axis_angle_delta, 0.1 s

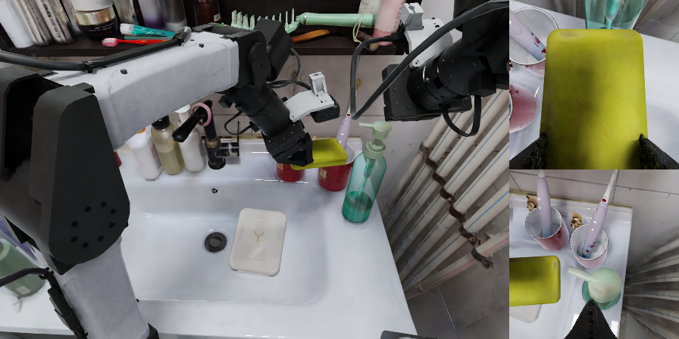R 316 -195 312, 65 10 -76, 14 -99 -1, 0. L 331 -68 206, 12 -55 -83, -97 -23 2, 54. Camera -73 -10 568, 70 6 -71, 5 -100 -3

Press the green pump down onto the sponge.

right position: 0.5 -0.1 -0.3; rotation: -0.35 0.77 0.52 3.2
left position: 0.3 -1.1 0.1; gripper: 4.8
